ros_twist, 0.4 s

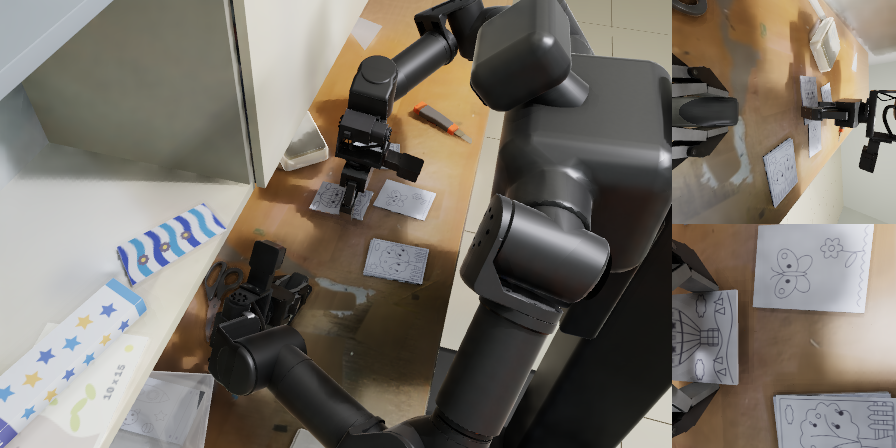R 327 -173 27, 9 3 -100, 3 100 3, 92. L 372 93 51, -17 -82 -54, -98 20 0, 33. Camera 114 711 962, 18 -65 -74, -96 -28 0

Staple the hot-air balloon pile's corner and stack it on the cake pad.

right_twist: {linear: {x: -0.005, y: 0.106, z: 0.026}, angular: {x: 0.30, y: 0.10, z: 0.38}}
right_gripper: {position: 0.080}
left_twist: {linear: {x: 0.000, y: 0.000, z: 0.000}, angular: {x: 0.00, y: 0.00, z: 0.00}}
left_gripper: {position: 0.010}
